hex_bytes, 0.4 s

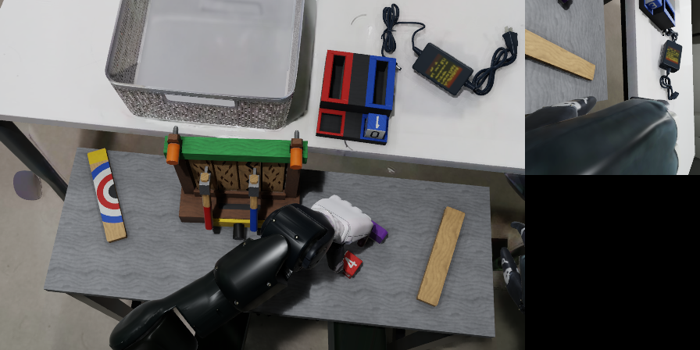R 368 836 218, -32 56 76, 11 -78 62, 37, tips -29 82 168, -31 140 177, -32 98 117, -51 101 113, -69 103 108. L 139 909 210, 7 94 -32, 63 21 75, 52, tips -12 87 170, -14 154 180, 0 104 118, 20 108 119, 38 109 119. Camera 875, 0 93 36, 100 0 0

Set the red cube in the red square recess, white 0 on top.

80080080080080080086A8008008008008008008008008008008008008008008008427FB8C180E7F78077D6800800800800800800800800800800800800800800800
